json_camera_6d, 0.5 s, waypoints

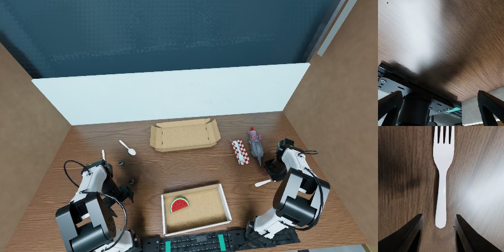R 425 262 812, 9 64 76, 27 72 -64, 32. L -296 372 712, 25 84 48, 68 -50 53, 78. Camera 872, -2 -65 -76
{"right": {"position": [0.425, 0.262, 0.812], "rotation": [0.957, -0.268, 0.107, 0.273, 0.720, -0.639], "gripper": 0.032}, "left": {"position": [-0.296, 0.372, 0.712], "rotation": [-0.692, -0.195, 0.695, 0.679, -0.503, 0.535], "gripper": 0.078}}

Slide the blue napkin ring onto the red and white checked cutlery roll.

{"right": {"position": [0.425, 0.262, 0.812], "rotation": [0.957, -0.269, 0.108, 0.274, 0.719, -0.639], "gripper": 0.032}, "left": {"position": [-0.355, 0.379, 0.712], "rotation": [-0.864, 0.294, 0.410, 0.082, -0.720, 0.689], "gripper": 0.078}}
